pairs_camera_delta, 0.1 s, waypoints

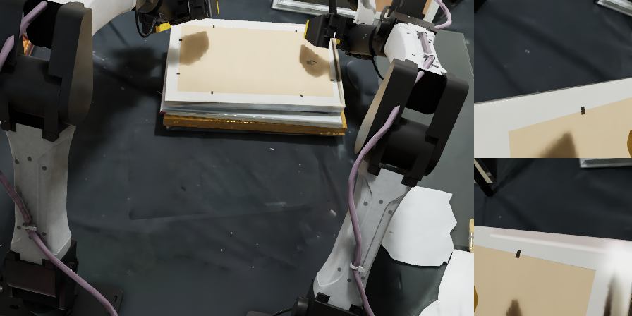R 186 -259 897, -60 -30 74, 78 0 63, 94. L -100 -285 856, 39 -6 92, 91 -12 -40, 94. Camera 730, 11 -51 -86

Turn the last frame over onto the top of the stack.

R: position x=-48 y=+20 z=-14 rotation rx=+0.1 ry=-4.4 rz=-1.4 | L: position x=+44 y=+32 z=-3 rotation rx=-1.1 ry=+3.8 rz=+1.6
